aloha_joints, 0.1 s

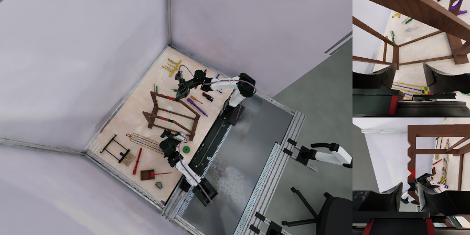R joints 13 85 49 37 -47 90, 354 -72 299, 50 87 2, -1 2 -100, 44. L joints -16 65 30 4 46 54, 278 120 143, 38 -85 -36, -86 -18 -47, 80. Camera 128 300 1298, 15 -24 -96, -84 -54 1
[-0.287, 1.142, 0.523, 0.078, 0.802, 0.940, 0.90, 0.230, 1.488, 0.863, 0.638, -0.815, 1.569, 0.49]

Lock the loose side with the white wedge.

[-0.287, 1.142, 0.523, 0.078, 0.802, 0.940, 0.89, 0.195, 1.461, 0.833, 0.630, -0.861, 1.554, 0.50]
